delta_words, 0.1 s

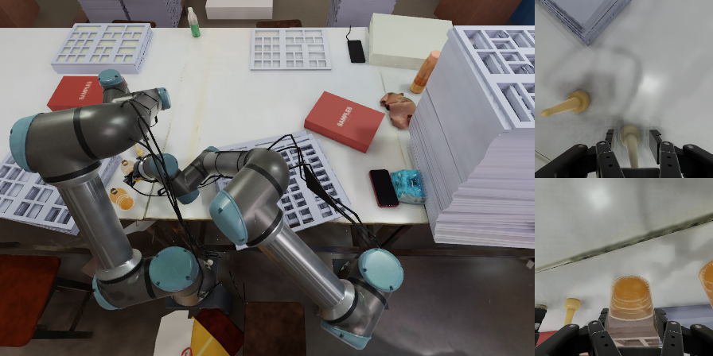R -536 929 576, -69 64 32, -42 0 -91, 59. L -549 959 784, 0 100 0, -49 -1 87, 47. Camera 984, -1 86 51, 100 1 0

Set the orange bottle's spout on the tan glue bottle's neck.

R right 0 tipaway 0 close 39 L right 1 down 3 near 1 tipaway 0 close 40
